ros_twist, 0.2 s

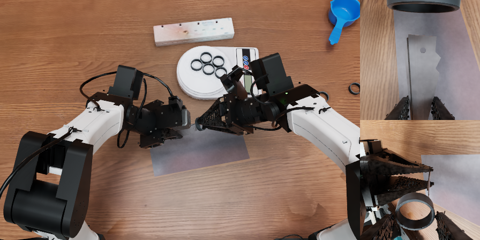R 289 -5 115, -1 81 -59, -1 -59 -81, 31. L 288 60 58, -1 -69 -73, -100 -1 3, 17. Camera 21 46 901, 33 1 -94, -2 -100 -1

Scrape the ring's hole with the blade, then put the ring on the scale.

right_twist: {linear: {x: 0.000, y: 0.000, z: 0.000}, angular: {x: 0.00, y: 0.00, z: 0.00}}
right_gripper: {position: 0.000}
left_twist: {linear: {x: -0.003, y: -0.001, z: -0.004}, angular: {x: 0.01, y: 0.01, z: 0.00}}
left_gripper: {position: 0.000}
